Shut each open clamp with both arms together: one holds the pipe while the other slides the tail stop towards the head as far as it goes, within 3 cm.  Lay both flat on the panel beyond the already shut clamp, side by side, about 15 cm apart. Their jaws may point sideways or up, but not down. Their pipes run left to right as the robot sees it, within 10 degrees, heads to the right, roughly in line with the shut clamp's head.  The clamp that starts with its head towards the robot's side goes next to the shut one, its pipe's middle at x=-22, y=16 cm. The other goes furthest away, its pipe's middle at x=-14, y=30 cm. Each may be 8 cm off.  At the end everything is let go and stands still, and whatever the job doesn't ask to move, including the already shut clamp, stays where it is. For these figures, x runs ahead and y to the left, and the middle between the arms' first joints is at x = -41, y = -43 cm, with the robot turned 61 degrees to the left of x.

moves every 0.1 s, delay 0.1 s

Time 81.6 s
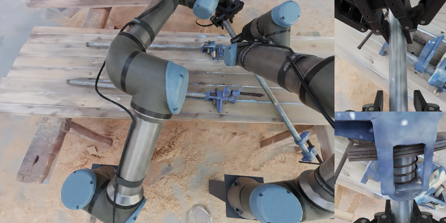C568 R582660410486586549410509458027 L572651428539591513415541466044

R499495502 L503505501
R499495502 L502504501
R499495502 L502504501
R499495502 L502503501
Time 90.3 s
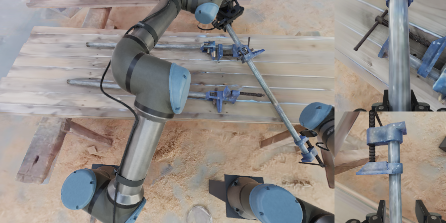C568 R642673294500600501411500454043 L574657428538591513415540466025

R501510499
R501512499501500501500
R500509499
R501510499
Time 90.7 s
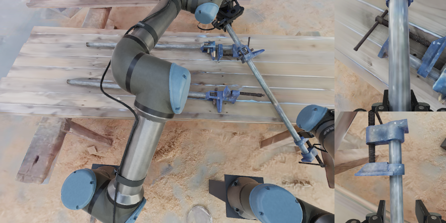C568 R642677294499600502411500454043 L574657428538591513415540466025

R501510499
R501512499
R501509499
R501510499501499501500
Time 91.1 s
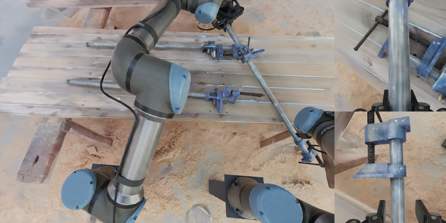C568 R643680294499600502411500454043 L574657428538591513415540466025

R501510499
R501512499
R501509499
R501510499
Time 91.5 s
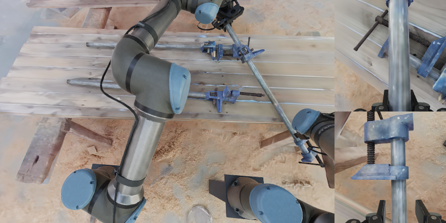C568 R643683294498600503412500453043 L574657428538591513415540466025

R501510499
R501512499501500500500
R500509499
R500509499
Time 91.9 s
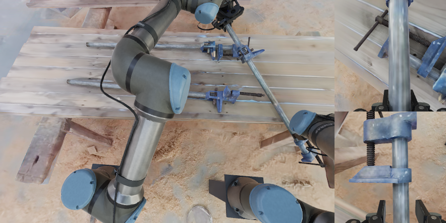C568 R643687294498600504412501453043 L574657428538591513415540466025

R500509499
R499510499
R499509498
R499508499
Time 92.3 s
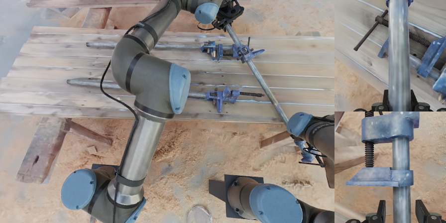C568 R643690294498600505412501453043 L574657428538591513415540466025

R500506499
R500505499
R500505499
R499506499
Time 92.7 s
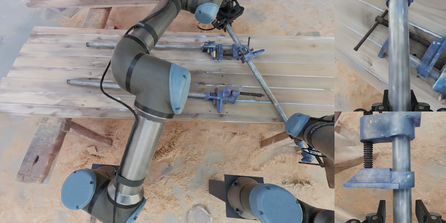C568 R643692294498600505412501453043 L574657428538591513415540466025

R499505499
R499505499
R500504499
R500504499
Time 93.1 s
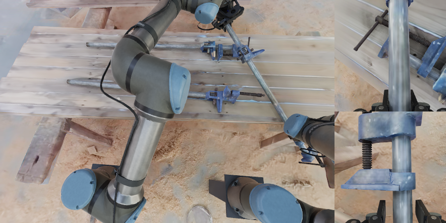C568 R643693295498600504412501453043 L574657428538591513415540466025

R499503499
R499504498500500501490
R499504498500500501490
R500504499500500500490
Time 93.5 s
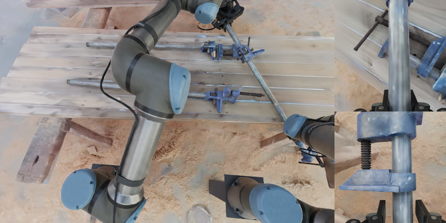C568 R643694294497600505412500453034 L574657428538591513415540466025

R500503499
R500503499
R500503499
R500503499
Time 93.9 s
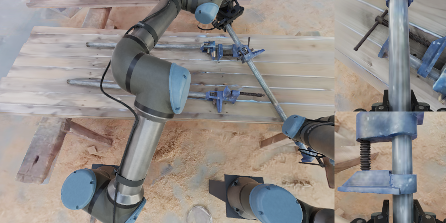C568 R643695295498600505412501453033 L574657428538591513415540466025

R499504499
R499504499
R499503499
R500501499499500501467
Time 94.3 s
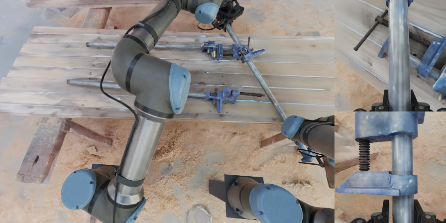C568 R643696295498600505412501453033 L574657428538591513415540466025

R500500499499500501467
R500500499500500500467
R501500499500500499475
R501500499500500500475
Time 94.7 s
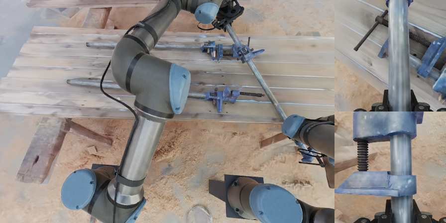C568 R643696295498600505412500453026 L574657428539591513415541466025

R500500499500500500475
hold
hold
hold
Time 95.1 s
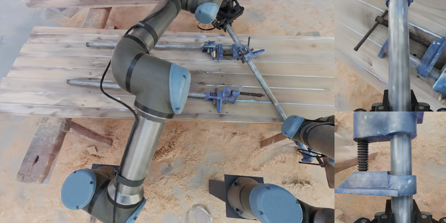C568 R643696295498600505412500453026 L574657428539591513415540466025

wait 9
R501498499 L500497501
R501496499 L500495501
R501491499 L500490501
R501488500 L499486501
R501486500 L499484501
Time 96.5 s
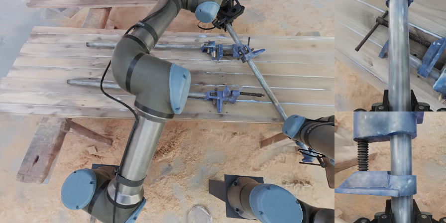C568 R643694294497600504412500453026 L575655428538591512415540466025

R501487501 L499484501
R501492501 L499489501
R501496501 L499493501
L499496501
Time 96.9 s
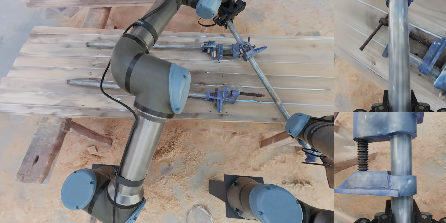C568 R643691294497600504412500453026 L574652428538591513415540466025

L499496501
L499497501
L499497501
L499497501
L499496501
R501497500 L499497501
R501496500499500499490 L498497501
R502492499 L497498501499499499490
R502490499498500499490 L496498501
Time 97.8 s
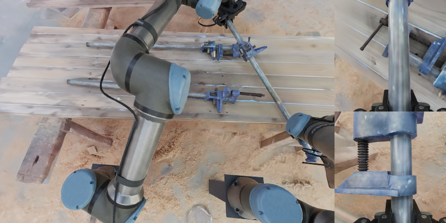C568 R643690294498600503412500453026 L574651428539591513415541466025

R502486498498499499490 L495499501498499498490
R501485498497499499490 L494500501497499498490
R501483498497499498490 L494500501497499498490
R500484498497499498490 L494499500497499499490
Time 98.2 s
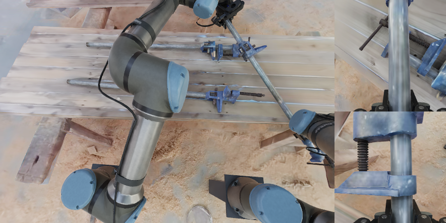C568 R643684293499600500412499452026 L573652428541591510417541463026

R500484498497499498490 L493502500497499499490
R500484498497499499490 L492502500497499498490
R499483498496500499490 L492503500497499498490
R499484498496500498490 L493502500497499498490
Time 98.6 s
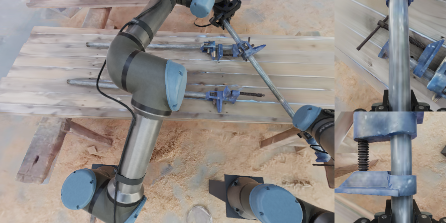C568 R643679292501600496413499451026 L571653428542590506418541461026

R498484499496499498490 L491502500497499499490
R499484500497498498490 L490503500496499498490
R498483500497498499490 L489504500496499498490
R498483500497499498490 L490504500496499498490
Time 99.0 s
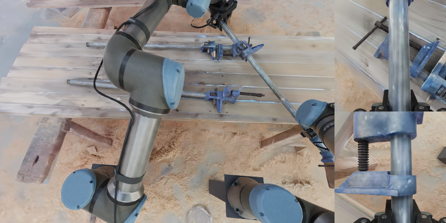C568 R642673292503600491414498450026 L568655427544590503419541458026

R498484501496499498490 L488504499497498499490
R499484504497498498490 L486503500497498499490
R500484505497498498490 L485503500497497498490
R499484505497498498490 L486503501497498498490
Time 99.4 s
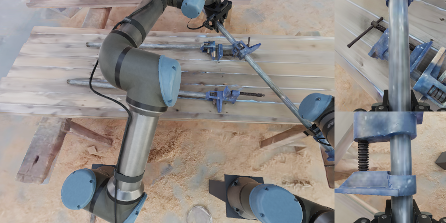C568 R642667293505599487415498448026 L563657427545589500421540454026

R499486507497497498490 L485502501498497498490
R499488509498497498490 L484501501498497498490
R500489510498496498490 L483501501498496498490
R500489509498497498490 L484501501498497498490
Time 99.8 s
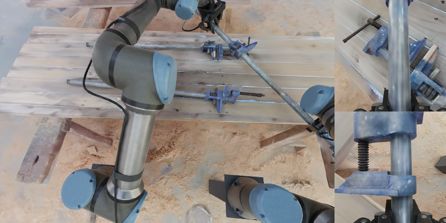C568 R641663296508598484416498445026 L558658427548588499423541450026

R500490510499497498490 L484500502499497498490
R499493511499497499490 L483500502499497498490
R500494512499497499490 L483499502500496499490
R500494512499496499490 L483500502500496499490
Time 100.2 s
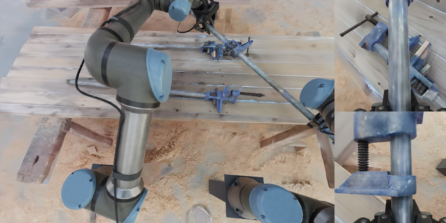C568 R641660300510598483419499442026 L552659428549587499426541447026

R500495512500496498490 L484499502500496499490
R499497513500496499490 L483499502500496499490
R499498513500497499490 L483498501500496499490
R499498513500497499490 L483498501500497499490
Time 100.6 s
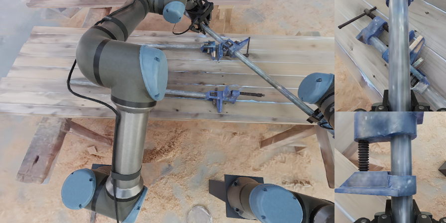C568 R641658304513598483421500438026 L546659428550587502429542443026

R498498512500497499490 L484499501500497499490
R499498512500497499490 L484499501500497499490
R498498512500496500490 L483499501500496500490
R498499512500496500490 L483498501500497500490
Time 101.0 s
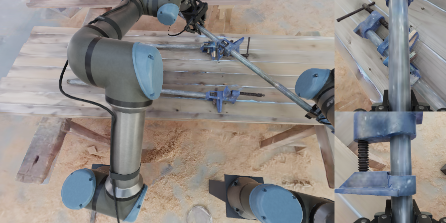C568 R640658308514598484424500435026 L541659428551586503432542440026

R497499512500497500490 L483498501500497500490
R496500512500497500490 L483499501500497499490
R497500512500497499490 L483499501500497499490
R497500511500497499490 L483499500500497500490
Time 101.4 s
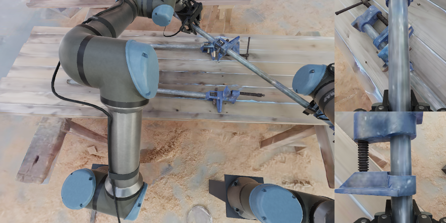C568 R638658313515598485427500432026 L534659429551586505434542438026

R496500511500497500490 L483498500501497500490
R496500511500497500490 L483498500501497500490
R495500511500497500490 L483499501500497500490
R495500511500497500490 L484498501500497500490
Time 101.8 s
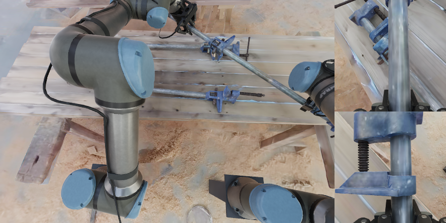C568 R637658316516598485429500430026 L529659429551586507437543436026

R495501511 L483499500500497500490
R495501511500497500490 L482499499500497500490
R494501510 L483499499500497500490
R495500510500497500490 L484499499500497500490
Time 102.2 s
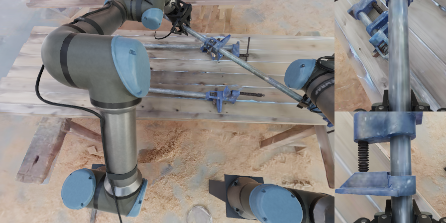C568 R635658320516598485431500427026 L523659428550586509439542433026

R495501510500497500490 L483499499500497501490
R494501511500497500490 L483499499500497501490
R494502511500497500490 L482499499500497501490
R494501511500497500490 L483499500500497500490
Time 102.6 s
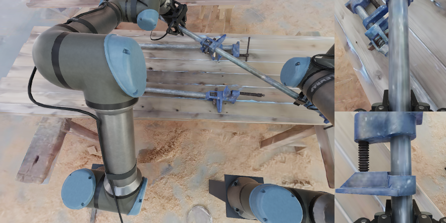C568 R633659324516598486434500425026 L517659428549587511441542431026

R494501510500497501490 L484499499500497500490
R493501510500497501490 L483500499501497500490
R493501510 L483499499501497500490
R493501511500497500490 L483499499500497500490
